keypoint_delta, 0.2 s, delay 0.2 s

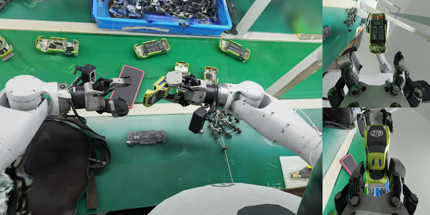R 166 658 371, -99 7 8, -4 -93 37, 58. L 59 648 332, 98 4 20, -4 -93 37, 82. Camera 851, 21 89 41, 97 -23 0

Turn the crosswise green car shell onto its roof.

R500502499498463514501538485 L544497507500497503499505499
